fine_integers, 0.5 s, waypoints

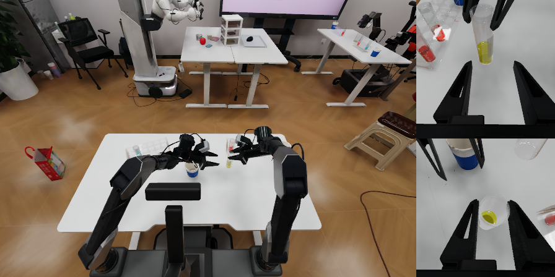R 388 -201 176, 24 79 -57, 96 -29 0, 30. L 368 -127 161, 8 -94 -34, -100 -9 0, 45. Camera -120 -69 856, 67 -2 -74, -1 -100 2
38835,-20115,17566,-19149,-14131,-10008,2962,36835,-12656,16066,15339,-14019,10771,4451

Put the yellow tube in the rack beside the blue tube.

37927,-18719,17042,-18333,-14900,-9563,2372,36826,-12665,16060,15351,-14011,10764,4372
